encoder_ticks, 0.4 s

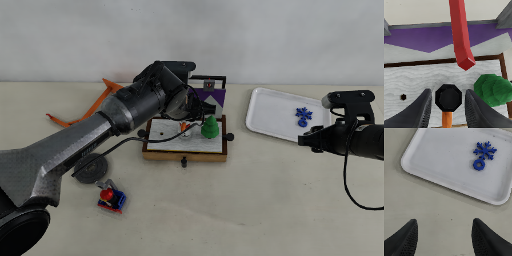R joints -4 89 -56 20 26 -25, 402 -300 174, 59 8 -81, 11 -99 -1, 51. L joints -37 125 -110 16 53 -36, 470 17 164, 49 -10 -87, -12 -99 4, 33. Camera 91 -20 628, 58 2 -81, 4 -100 0
1999,3066,1410,2275,2340,1761,51,1624,3465,799,2232,2653,1635,33

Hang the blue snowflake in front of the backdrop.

2013,3209,1305,2121,2301,1996,51,1620,3410,828,2228,2684,1641,34
